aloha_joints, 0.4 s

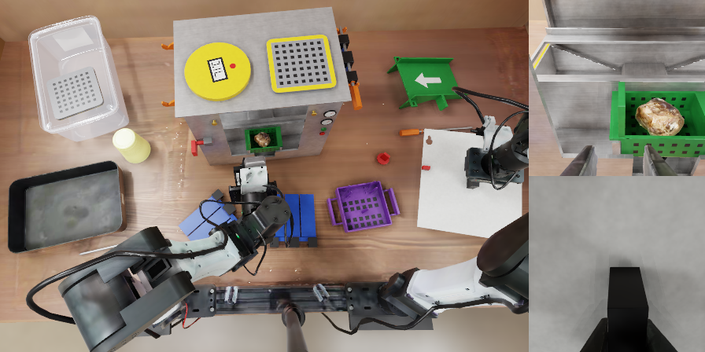R joints -35 100 72 -54 5 -24, 271 -461 95, 5 -15 -99, -21 -97 13, 14. L joints -57 96 25 43 -57 -23, 305 63 114, 96 9 -26, 9 -100 -1, 25. Camera 64 30 783, 30 0 -96, -2 -100 -1
[-0.992, 1.671, 0.431, 0.746, -1.001, -0.398, 0.26, -0.614, 1.749, 1.260, -0.946, 0.079, -0.425, 0.15]

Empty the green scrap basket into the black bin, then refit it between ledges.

[-0.992, 1.671, 0.431, 0.746, -1.001, -0.398, 0.25, -0.699, 1.873, 1.276, -0.955, -0.004, -0.541, 0.00]
